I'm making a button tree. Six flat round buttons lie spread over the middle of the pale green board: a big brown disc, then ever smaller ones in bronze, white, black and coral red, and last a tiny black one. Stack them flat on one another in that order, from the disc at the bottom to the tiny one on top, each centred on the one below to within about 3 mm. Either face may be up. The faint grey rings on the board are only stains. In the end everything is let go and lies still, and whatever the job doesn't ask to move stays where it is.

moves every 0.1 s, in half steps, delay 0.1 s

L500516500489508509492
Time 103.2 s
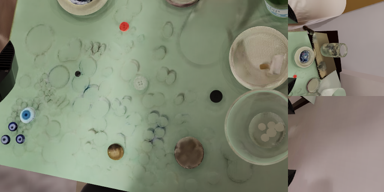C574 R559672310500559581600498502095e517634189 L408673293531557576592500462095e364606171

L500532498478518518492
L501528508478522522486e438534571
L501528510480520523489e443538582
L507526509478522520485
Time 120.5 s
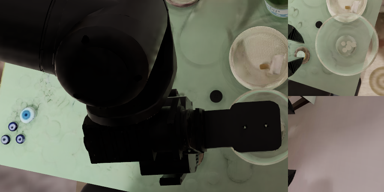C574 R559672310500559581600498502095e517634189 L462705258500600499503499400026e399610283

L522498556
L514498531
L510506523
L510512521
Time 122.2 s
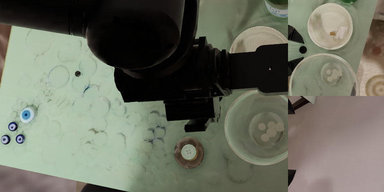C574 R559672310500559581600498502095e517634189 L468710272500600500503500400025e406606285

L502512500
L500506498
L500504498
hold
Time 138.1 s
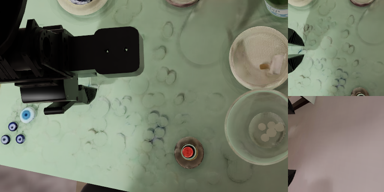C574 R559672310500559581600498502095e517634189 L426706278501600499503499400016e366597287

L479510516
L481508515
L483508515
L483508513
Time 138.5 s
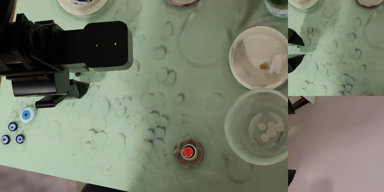C574 R559672310500559581600498502095e517634189 L423708280501600499503499400016e364596286

L487506511
L491508509
L495510508
L496506504
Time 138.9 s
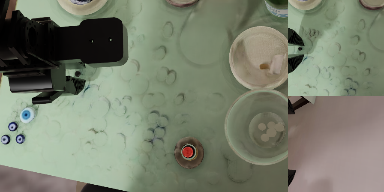C574 R559672310500559581600498502095e517634189 L422710281501600499503499400016e363596286

L498502502
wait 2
L498508500
L498514500
L498512500
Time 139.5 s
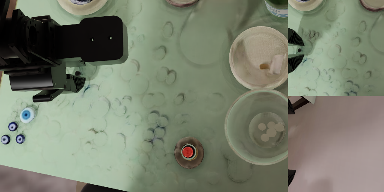C574 R559672310500559581600498502095e517634189 L421711282501600500503500400016e363596286

L498508500
L498504500
hold
hold
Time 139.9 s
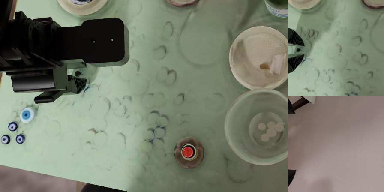C574 R559672310500559581600498502095e517634189 L421712281500600500503500400016e364597286

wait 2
L500502500500500500494
L500502500500500500494
L500502502502500500492
L500498502502500500494
hold
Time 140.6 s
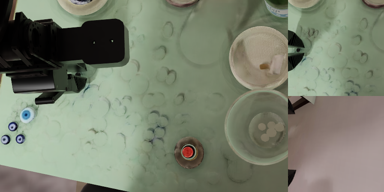C574 R559672310500559581600498502095e517634189 L421712281500600499503499400008e364597286

L500498504
L500490502
L500482502
L523472488
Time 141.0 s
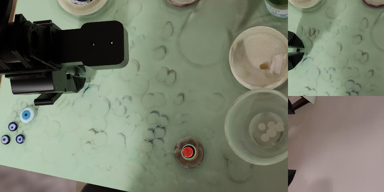C574 R559672310500559581600498502095e517634189 L421711281500600500503500400007e364597286

L544464475
L544470475
L547480470
L553482464
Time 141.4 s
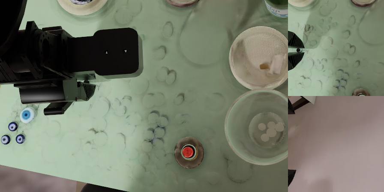C574 R559672310500559581600498502095e517634189 L426706277500600500503500400007e366598287

L566480457
L538488477
L538494475
L547494468
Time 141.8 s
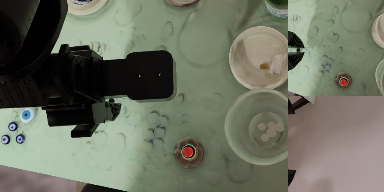C574 R559672310500559581600498502095e517634189 L437703270500600501503501400007e375602287

L564492455
L561498459e562514501
L557504460e560512499
L547504468
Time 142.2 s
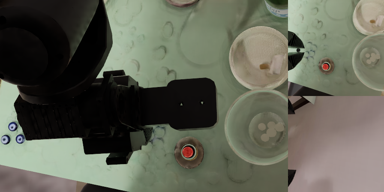C574 R559672310500559581600498502095e517634189 L448702262501600500503500400007e385606286

L534502479
L528508478
L524512482
L520510481
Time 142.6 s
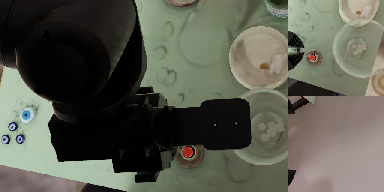C574 R559672310500559581600498502095e517634189 L455703258501600501503501400007e392608285

L515508487
L513506489
L511506489
L511506489
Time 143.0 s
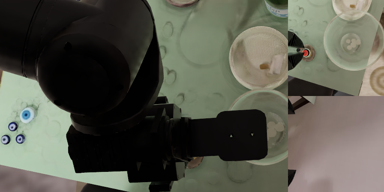C574 R559672310500559581600498502095e517634189 L459704255501600500503500400007e396610284

L509506493
L504506496
L502508498
L500506498
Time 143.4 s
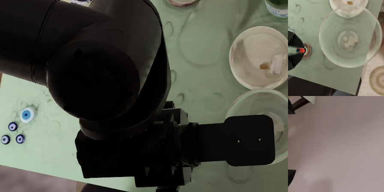C574 R559672310500559581600498502095e517634189 L460705254500600500503500400007e398611283

hold
hold
hold
L500506498
L500512498
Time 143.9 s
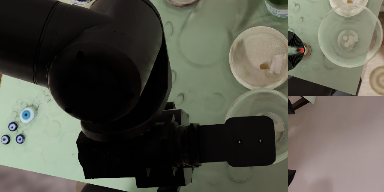C574 R559672310500559581600498502095e517634189 L460706254500600500503500400007e398611283

L500510498
hold
hold
hold
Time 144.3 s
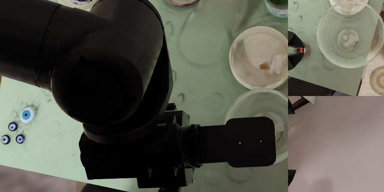C574 R559672310500559581600498502095e517634189 L460708254500600500503500400007e398612282

hold
L500500500500500500515
L500500500500500500515
L500492500500500500514
L500484500500500500507
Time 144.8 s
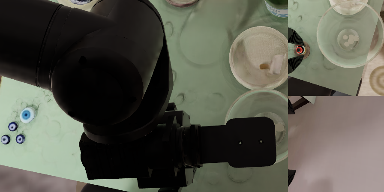C574 R559672310500559581600498502095e517634189 L460708254500600500503500400019e398611282

L488458499500500500519
L478436504500500500517
L451436506500500498523
L431444505500500498515e421482512
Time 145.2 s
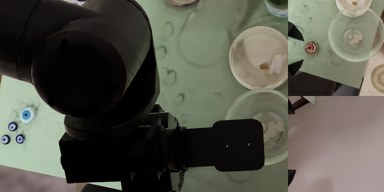C574 R559672310500559581600498502095e517634189 L456699253500600500503500400038e394609284

L442466501500500500509
L472482500
L484490499
L484492501
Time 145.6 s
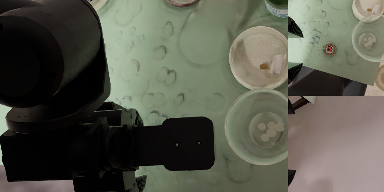C574 R559672310500559581600498502095e517634189 L447694253500600500503500400049e384607285

L486492501
L486492501
L484494501
L488494503
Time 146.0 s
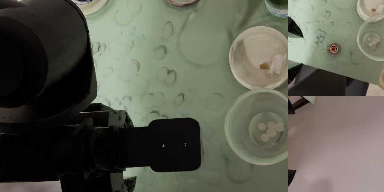C574 R559672310500559581600498502095e517634189 L444693253500600500503500400049e381607285

L494496504
L498496504
L498498504
L498498504
L500498504
L500498504
L500498504
hold
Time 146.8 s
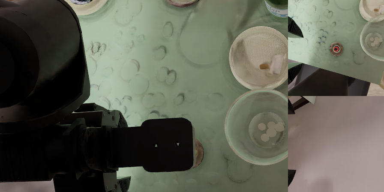C574 R559672310500559581600498502095e517634189 L443692253500600500503500400049e379606285

hold
hold
hold
hold
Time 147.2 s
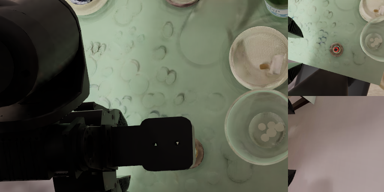C574 R559672310500559581600498502095e517634189 L442692253500600500503500400049e379606285

hold
hold
hold
hold
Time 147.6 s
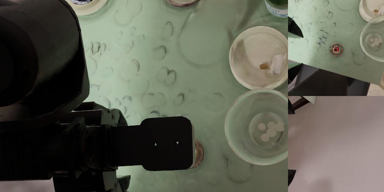C574 R559672310500559581600498502095e517634189 L442692253500600500503500400049e379606285

hold
hold
hold
hold
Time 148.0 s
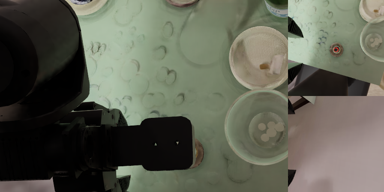C574 R559672310500559581600498502095e517634189 L442692253500600500503500400049e379606285

done
